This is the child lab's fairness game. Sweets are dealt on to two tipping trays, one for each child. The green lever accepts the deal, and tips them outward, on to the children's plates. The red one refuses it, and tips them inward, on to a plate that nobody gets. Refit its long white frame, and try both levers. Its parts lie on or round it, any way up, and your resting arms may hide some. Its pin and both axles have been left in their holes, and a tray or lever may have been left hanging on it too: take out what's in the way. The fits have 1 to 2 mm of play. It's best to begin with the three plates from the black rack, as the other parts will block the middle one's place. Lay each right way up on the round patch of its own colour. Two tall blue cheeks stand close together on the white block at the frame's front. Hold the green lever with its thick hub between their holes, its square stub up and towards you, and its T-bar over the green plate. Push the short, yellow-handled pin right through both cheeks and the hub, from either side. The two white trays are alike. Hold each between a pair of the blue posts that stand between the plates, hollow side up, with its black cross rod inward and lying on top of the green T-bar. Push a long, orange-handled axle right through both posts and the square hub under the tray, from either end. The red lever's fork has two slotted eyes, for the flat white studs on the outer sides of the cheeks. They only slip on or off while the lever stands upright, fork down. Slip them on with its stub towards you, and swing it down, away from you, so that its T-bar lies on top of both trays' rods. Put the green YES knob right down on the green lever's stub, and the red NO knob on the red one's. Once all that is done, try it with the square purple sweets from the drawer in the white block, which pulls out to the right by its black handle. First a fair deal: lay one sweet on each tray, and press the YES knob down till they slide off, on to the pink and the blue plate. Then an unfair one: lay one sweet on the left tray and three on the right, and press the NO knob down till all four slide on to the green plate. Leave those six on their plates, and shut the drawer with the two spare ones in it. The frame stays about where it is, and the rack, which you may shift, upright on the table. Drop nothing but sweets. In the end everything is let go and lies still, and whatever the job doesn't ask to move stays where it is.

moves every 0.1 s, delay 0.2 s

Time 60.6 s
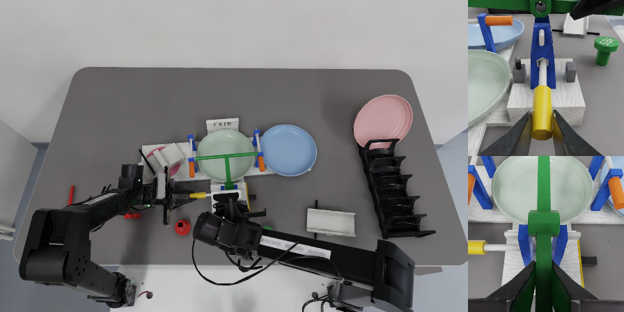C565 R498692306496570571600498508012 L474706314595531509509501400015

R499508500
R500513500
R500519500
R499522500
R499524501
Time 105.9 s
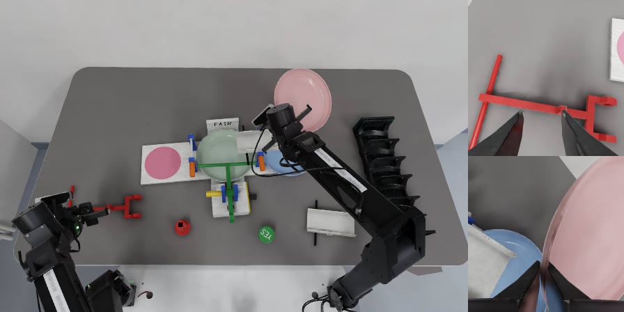C565 R533680360507568573563440550005 L399689302482576562597502526030

R435510472493472489496
R434511472494472489496
R435511472495472489496
R435511472495472489496
R435511472496472489496
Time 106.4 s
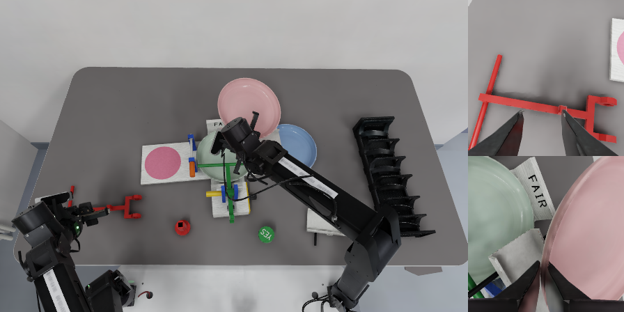C565 R502682348489574566524438574005 L399689302482576562597502526030

R436512472496472489496
R436513471496471489496
R437513471497471489496
R437513470497471489496
R448519474498475491496
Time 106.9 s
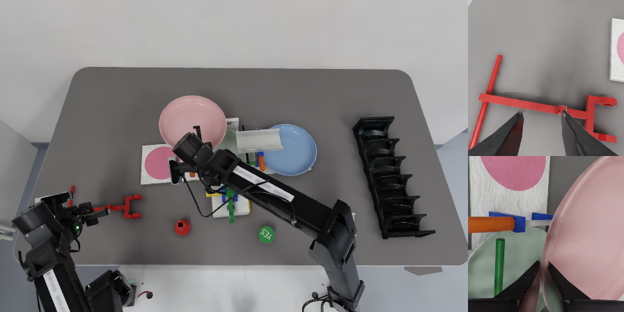C565 R470686337475580555479440577005 L399689302482576562597502526030

R460526478497479492496
R480530488497488495496
R493530494498495498496
R498519498
R498507499
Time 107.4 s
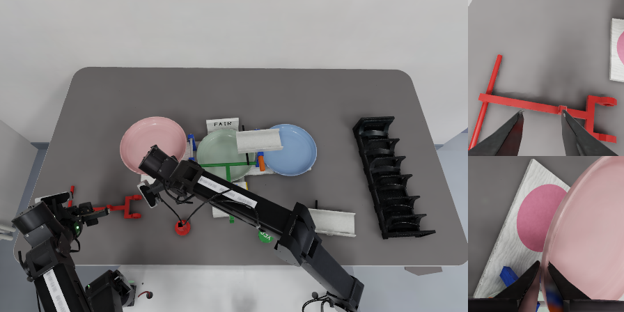C565 R454696330470583546453445569005 L399689302482576562597502526030

R498500500
hold
R500501499
R500501498
R500502498
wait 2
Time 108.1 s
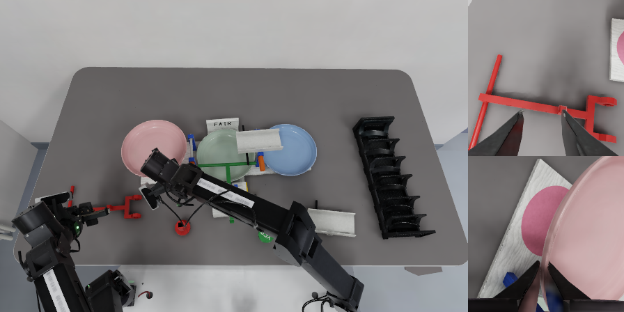C565 R454698330469583546453444569005 L399689302482576562597502526030

hold
hold
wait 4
R499511501500502499496
R499523502501503498496
R498538502501502498496
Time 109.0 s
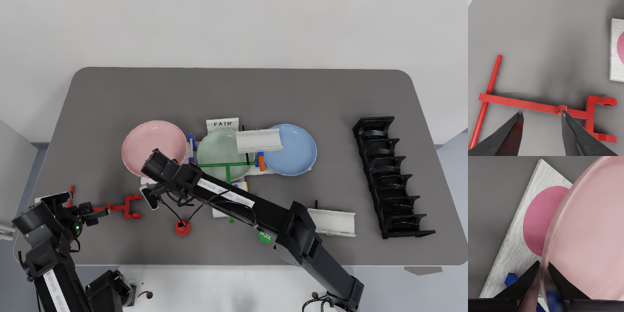C565 R454698330469583546454445569005 L399689302482576562597502526030

R499547500
R498542500
R497534501
R497524501
R498520501
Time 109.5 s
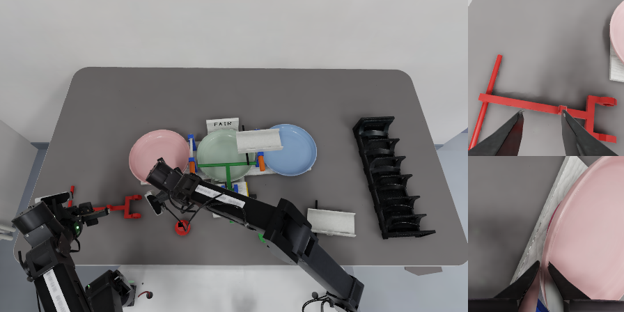C565 R454715330471584546454445570005 L399689302482576562597502526030

R499512500500500499514
R499507500500500499514
R500505500500500499511
R501506499
R501506499
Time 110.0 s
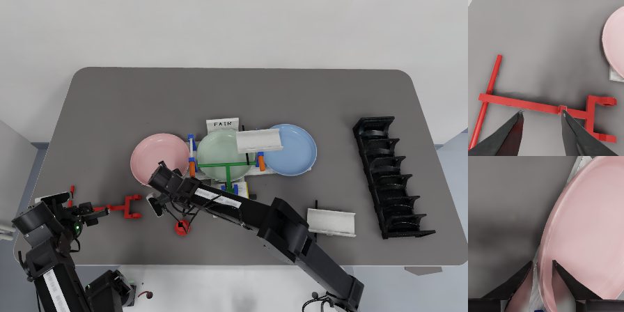C565 R453718330470583547455444570017 L399689302482576562597502526030

R502507499
R502507499
R502504499
R501502499
hold
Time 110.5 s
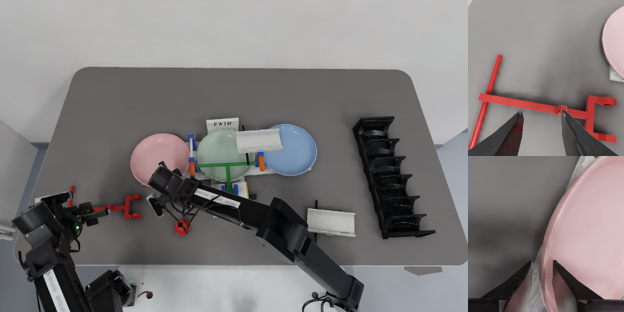C565 R453720330471583547455445570017 L399689302482576562597502526030

hold
R504490493
R507479488
R509464485
R509455485
R513446489499502499540
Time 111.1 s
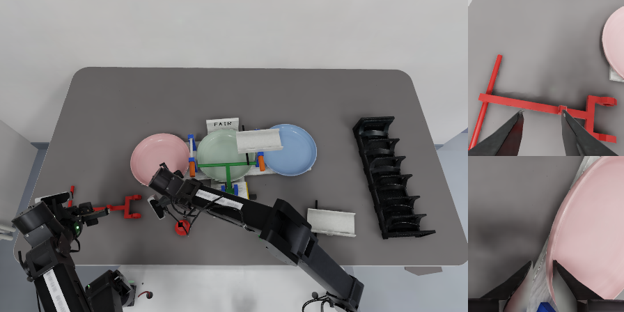C565 R455714327471584547454445570017 L399689302482576562597502526030

R516439492498503498540
R535448491496509494540
R554462487494513490536
R569485484492516486524
R573496484491518486510
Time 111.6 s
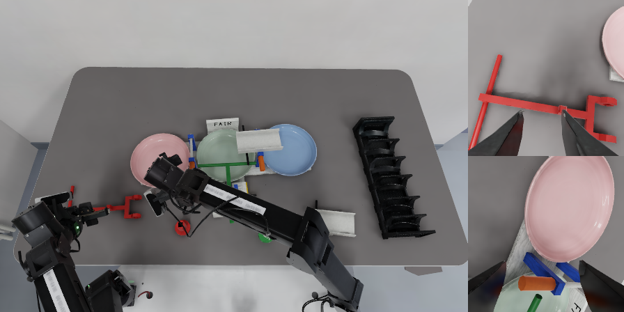C565 R466690322480587546457451576076 L399689302482576562597502526030

R575501484491519486500
R575501483492519486500
R575500483492518486500
R574499483492518486500
R574499482492518486500
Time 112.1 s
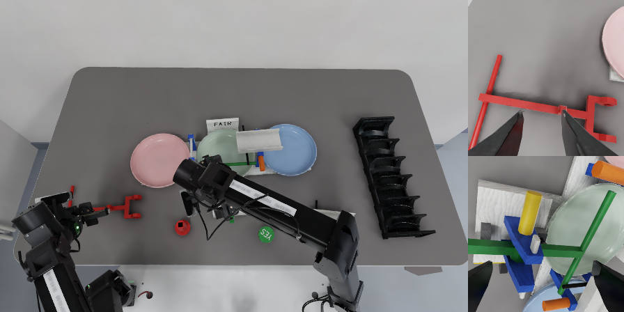C565 R500689314512593534471470591085 L399689302482576562597502526030

R574499482493517486500
R575499481493517486500
R575498482492516485500
R574498481492516485500
R574498481492515485500
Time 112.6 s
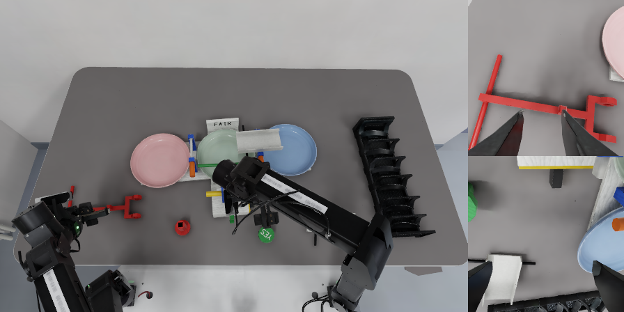C565 R533690306539591516493486599085 L399689302482576562597502526030

R572504480492514485500
R570510481492513485500
R550529484494509489500
R531544489496505493500
R513542494498502497500
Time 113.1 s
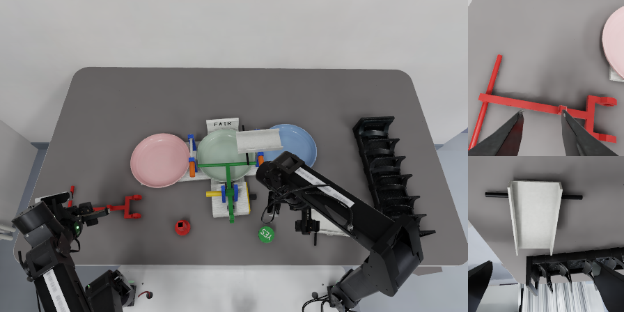C565 R564695298560580493514498599085 L399689302482576562597502526030

R507531498499501498500
R504514499
R504504498
R503498498
R503498497
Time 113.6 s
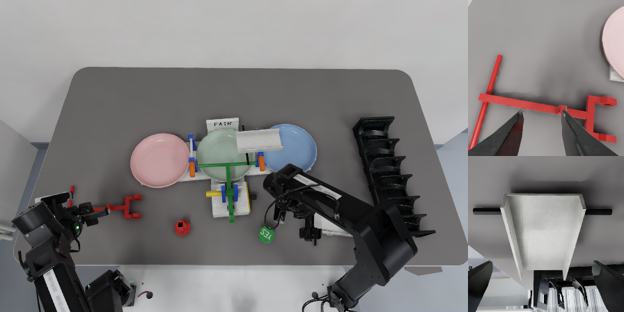C565 R567709297561579491516499599085 L399689302482576562597502526030

R503498497
R503497497
R503497497
R503498498
R502499498
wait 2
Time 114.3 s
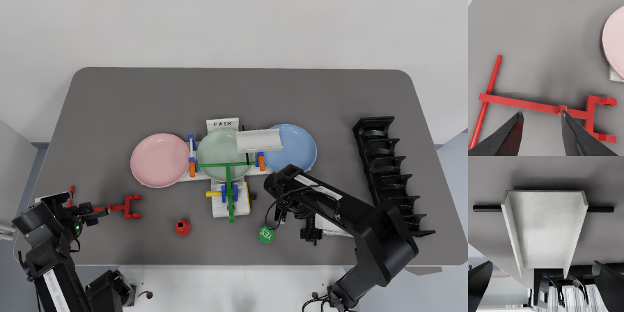C565 R568708296562578490516499599085 L399689302482576562597502526030

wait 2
R508509499
R516518498500499499500
R518522500
R515521502
R513519503
R511517502
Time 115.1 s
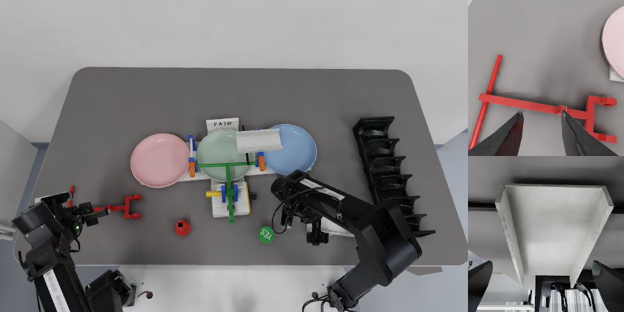C565 R574715294563577489516501599085 L399689302482576562597502526030

R506510503501499500460
R501505503501500500460
R499502502501500500460
R498502501500500501460
R498502501500500501460
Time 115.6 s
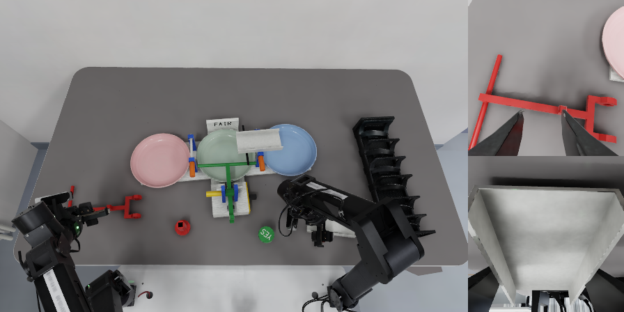C565 R578719294563577490515500599068 L399689302482576562597502526030

R498502501500500501460
R498491501
R498480501
R500472501
R501471499
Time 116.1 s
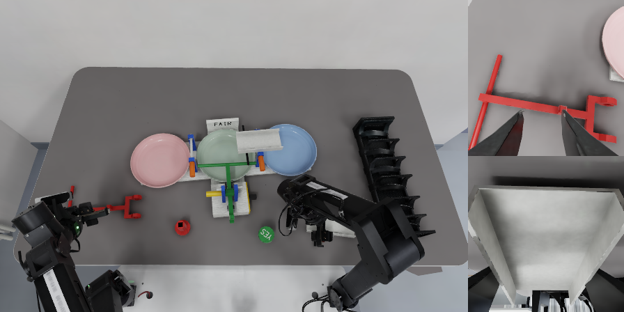C565 R577716294562578490516500599068 L399689302482576562597502526030

R502482498
R501491499
R501496500
R500496500
R500496500
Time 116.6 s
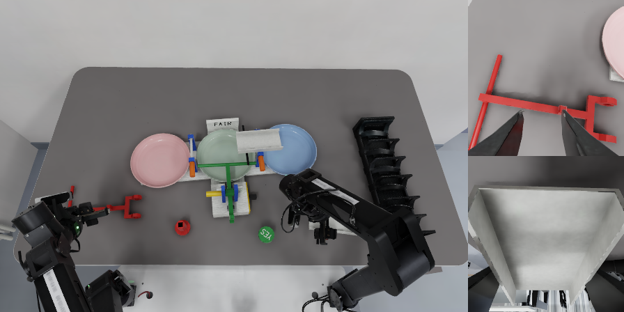C565 R577710294562577490515500599068 L399689302482576562597502526030

R500496501
R500497501
hold
hold
hold
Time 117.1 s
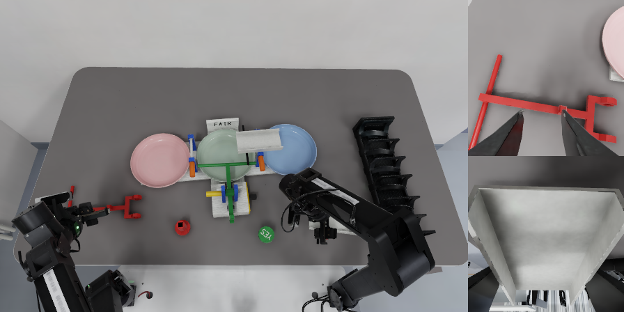C565 R577709294563577490515501599068 L399689302482576562597502526030

hold
R491496508507509504490 L513497506501506501500
R481492515512518508490 L526495512502512503500
R469489522517529513490 L545491521505521505540
R464488523519535515490 L556488527507526507540
R460487525519540517490 L563486531508528507540
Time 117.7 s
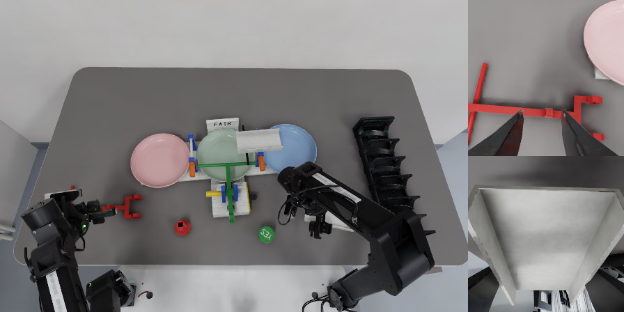C565 R571706300554583490532490594068 L409688306490574566599505510044

R459487526517542517490 L563486532509528507522
R458486527515543518490 L563485533511528507510
R458486528513543519490 L564483534513528506500
R457486529510543520490 L565482534514529505500
R456486531508544520490 L566481534514530505500
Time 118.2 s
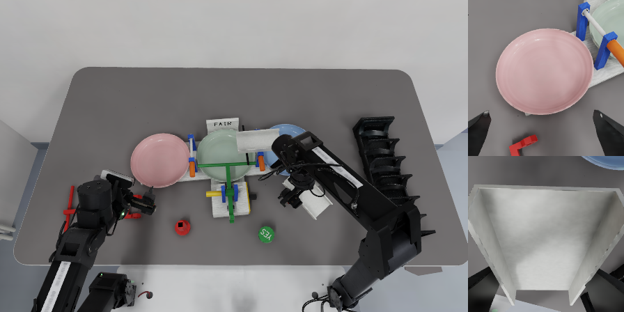C565 R552698314524597492583484553068 L441683320519565573591515462085

R454485532506544521490 L567482534514530504500
R453484532504544522490 L570481533515531503500
R452484534500543523490 L567482531515530502500
R451483536498543524490 L565482528514529501500
R451483537494542525490 L550486521511523500500
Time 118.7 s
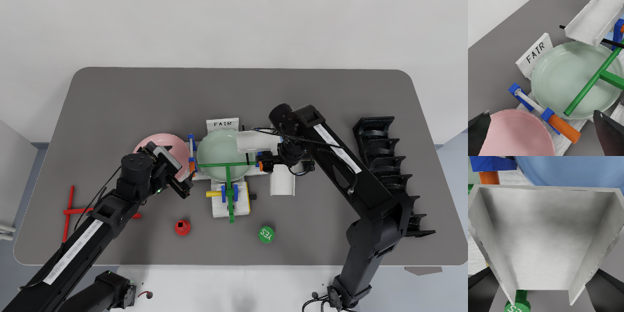C565 R532690328490599496599510489068 L472676335550553568564531429085

R449481538492541526490 L537490514509517500500
R449481540489538526490 L519495507505509500500
R449480539487536527490 L508498503502504500500
R459485532488528522490 L502500501
R469488525490520517490
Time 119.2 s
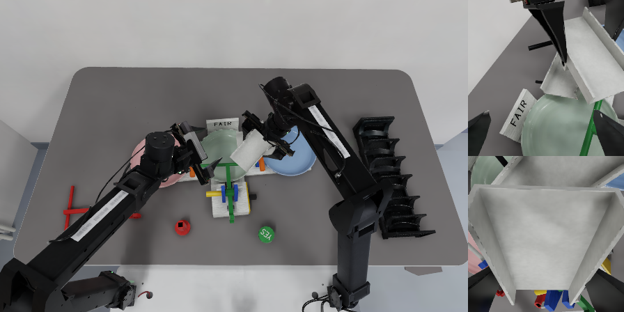C565 R510681345453588502565536433068 L487672341565546560546539420085

R482494516494511510490 L501501500
R491498509498505506490
R496500506500502503490
R497501506
R497501505
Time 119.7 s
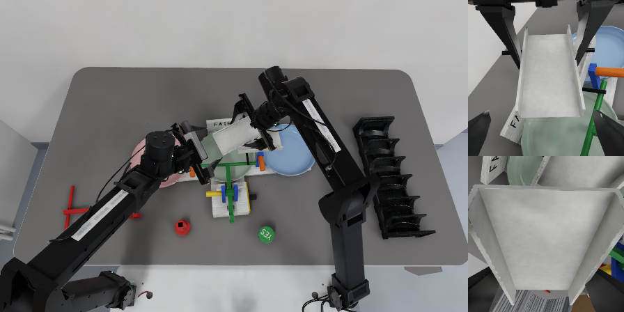C565 R503678350443582503547536420068 L487672341565546560546539420085

R497500505
R498501504
R499502503
R499502502
hold
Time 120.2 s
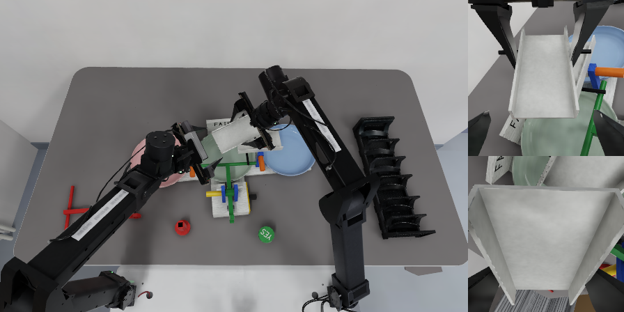C565 R503678351441581505546538420068 L488672341565546560546539420085

hold
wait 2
L508506507500500499500
L516512515500501498500
L519514517
L517510516
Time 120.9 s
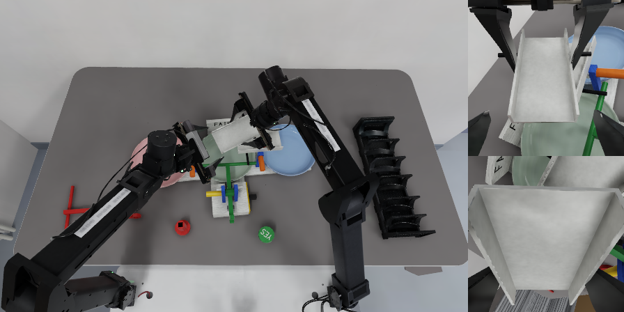C565 R502678352441581504546538420068 L490675343566546559545539420085

L515506514
L513506513
L507504508500499499460
L502501504500499500460
L499499501500499500460
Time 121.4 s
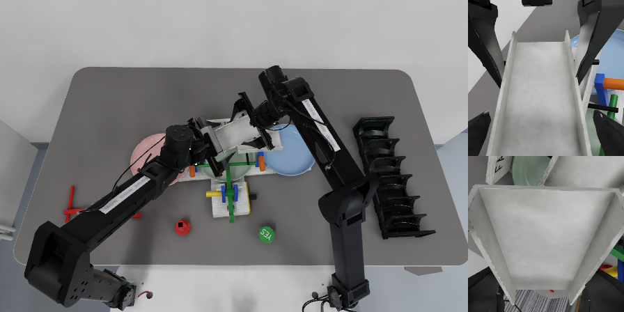C565 R502678352441581504546538420068 L497679349567545559544539419072

L500500500500499500460
L500500500500499500460
L500500500500499500460
hold
hold
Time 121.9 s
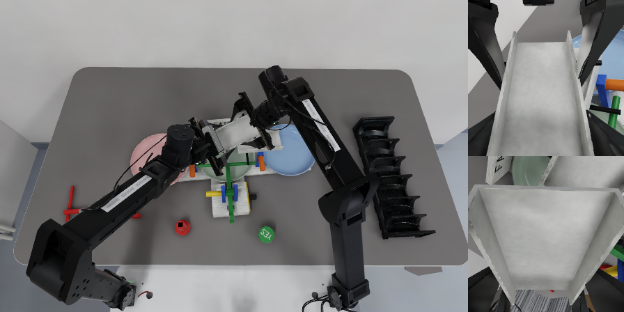C565 R502678352441581504546538420068 L497679349567545559545539420068

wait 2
R500500500500500500519
R500500500500500500519
R508489499500500500517
R518479498 L499499501
R524476496 L499498502
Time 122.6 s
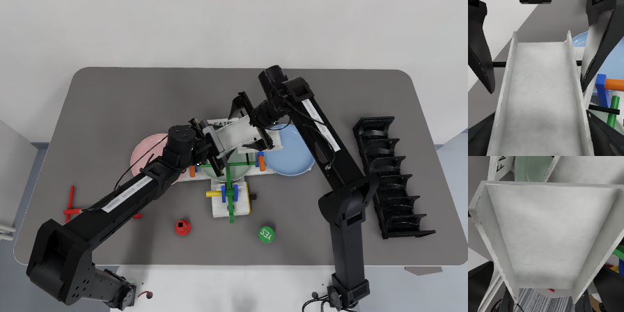C565 R502677352441580505546539420085 L497679349566545559546538420068

R524481495 L499498501
R515492495497499498500
R507500495497499498500
R504504496498499498500
R503503497
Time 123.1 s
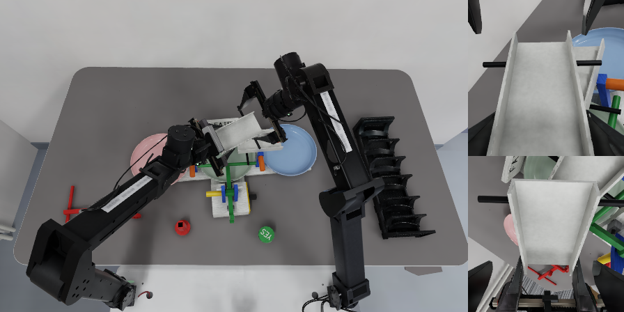C565 R509667352441580506545539420085 L497679349566545559546538420068

R503503498
R503502498
R502501499
R502500499
R502500499
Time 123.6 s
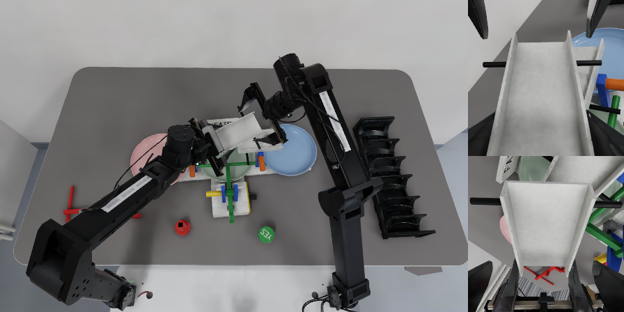C565 R509668351441581504546538420085 L497679349567545559545538420068

hold
hold
hold
hold
L489504501495506504490
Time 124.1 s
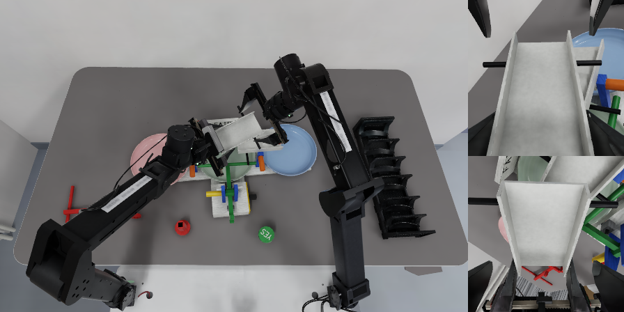C565 R510668351442581504546538420085 L497679349567545559545538420068

L477507501491512509490
R493506495505495493500 L458516500484520510490
R485511490510490486500 L447526495477526509490
R475516482517484477500 L442529490475527496490
R471519478521481473500 L441527487476525484490
R472520480524480471460 L451521486483516474490
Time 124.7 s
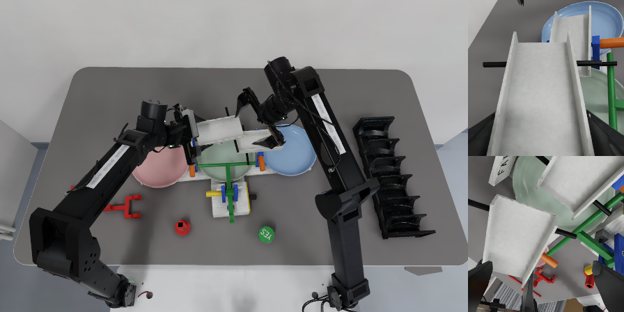C565 R505672347454589506561537430085 L477683354574560529519523404068

R472520482525480471460 L459515487489508471490
R473520484526480471460 L480512490494504479490
R472519484527480472478 L494515493496502487490
R472517484528480473490 L504509494497502494490
R472516485529480473500 L504503495497501496490
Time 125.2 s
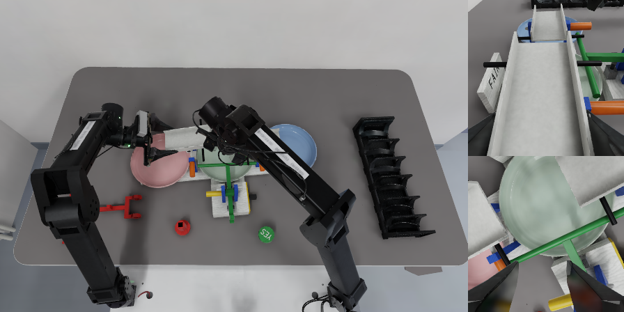C565 R490683335492595531593518469033 L459692352591539511510504401068

R470515484530481474500 L504500495497501496490
R469516484530482474500 L504500495497501496490
R468518483531483475500 L504499495496500497490
R469519482531484476500 L503500495496500497490
R474513486527488481500 L502500496497500498490
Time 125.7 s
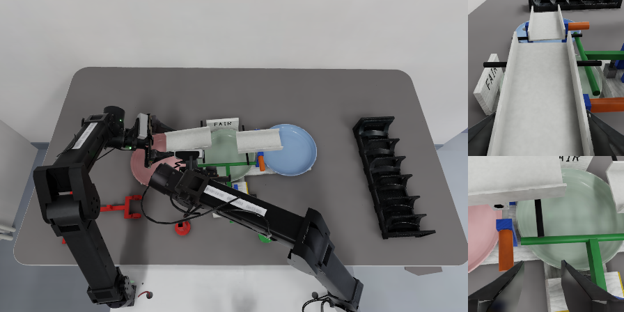C565 R476693325511571570598482503031 L459693352592537510509505401068

R479508490522492486500 L502499498
R490502497513496493500 L501501498
R497500500506499498500
R499498502
R500498501
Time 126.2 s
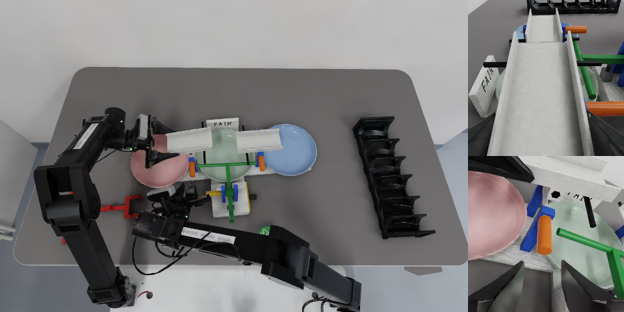C565 R468698321511547588591461509031 L460693351593536509509503400068

R500498501
R500498501
hold
hold
hold
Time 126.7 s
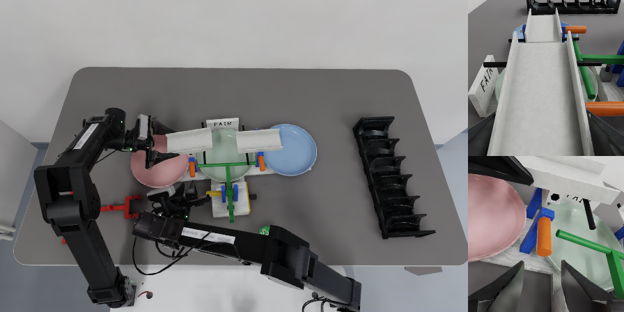C565 R468698321512546588592461508031 L460693351593536509509502400068

hold
L500502500499500499490
L500504500
R501504510 L500503500
R502509519
R503513523
R502515520
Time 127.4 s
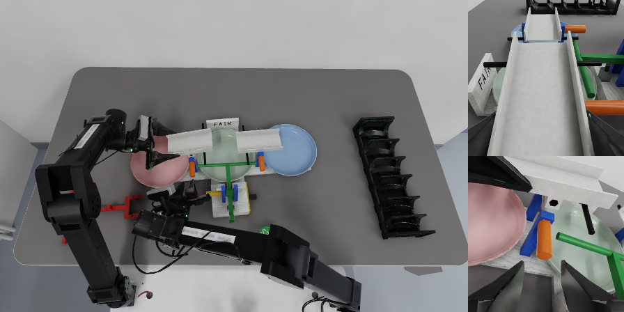C565 R469698324512545589592462507031 L460694351593536509509500400068

R499515515499499498500
R499514513
R500510508498499499469
R498505503498499500469
R499504499499499499483
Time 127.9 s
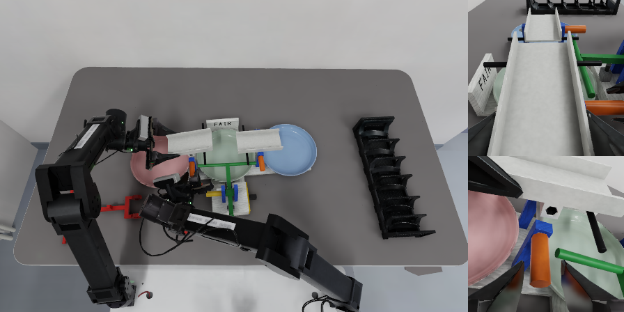C565 R470702332513545588592462506018 L460694351593535509509501400068

R500503499499499498484
R500503500499499498484
R500503500499499498484
R501504489
R502503478
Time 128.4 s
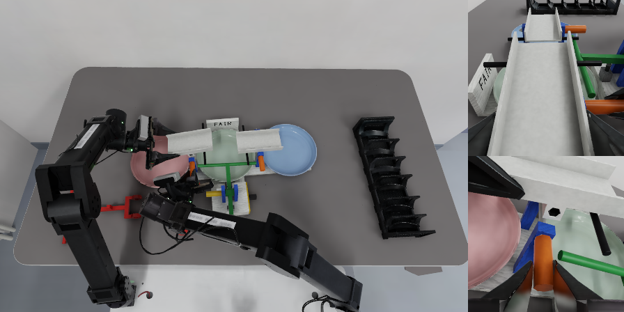C565 R470702332513545588592462506017 L460694351593535509509501400068

R504503466
R504503462
R504502461
R504502463
R504501467
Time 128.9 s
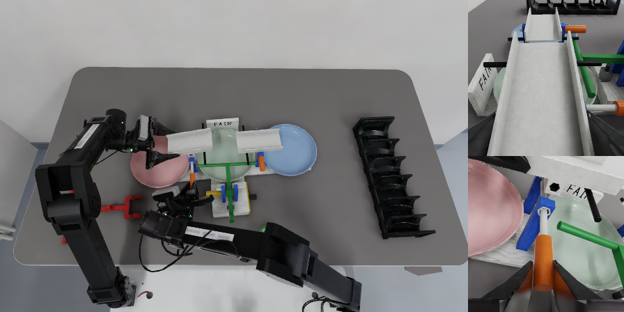C565 R471703320513544589591460507017 L460694351593535509509501400068

R504501470
R503500481
R502500491
R501499498
R501499498
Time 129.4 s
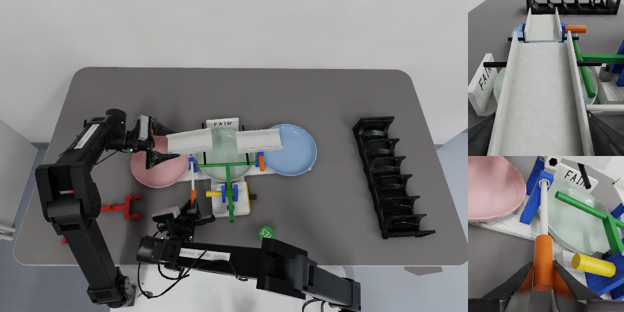C565 R471704309513545589591460507017 L460694351593535509509501400068

R501499498
R501499498
hold
hold
hold
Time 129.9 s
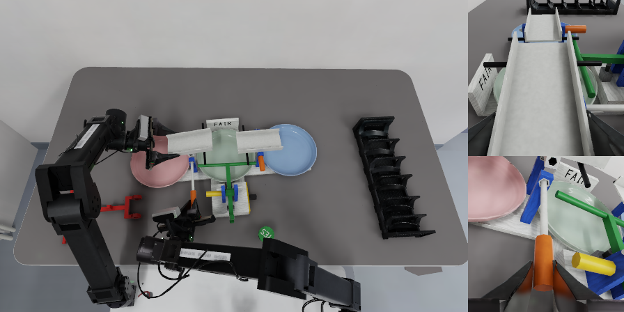C565 R471703309513545588592461507017 L460694351593535509509501400068

hold
L499501500
L499502500
L500507500
L500513500
L500517500
L500519500
L500512501
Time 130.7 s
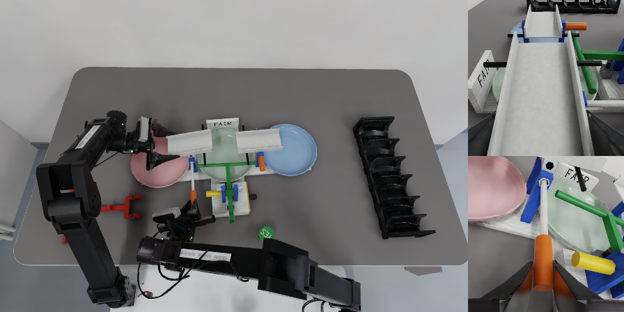C565 R472703309513545588592461507017 L460697351593535509510500400068

L500506501
hold
hold
hold
L500502500
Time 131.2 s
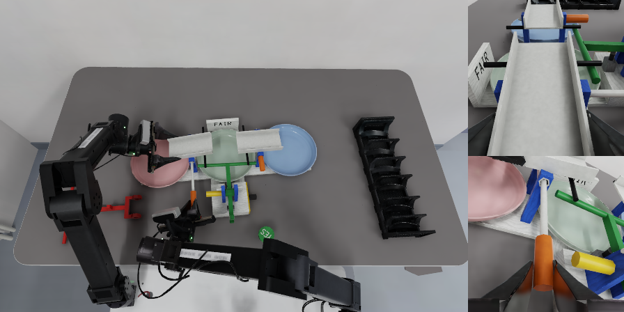C565 R472703309513545588592461507017 L460700351593535509509501400068

L500503500
L500502500
hold
R500498503
R500497506
R500497509
R499499511
R499499508
R499499505
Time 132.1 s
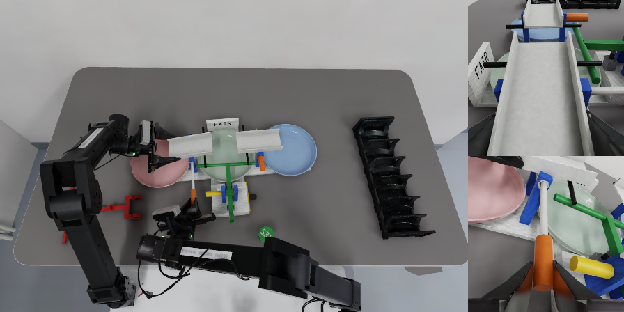C565 R472703311513546588591460507017 L460701351593535509509501400068

R499499503
R499499503
R499499503
R499499503
R499499502
R500499502
R500499502
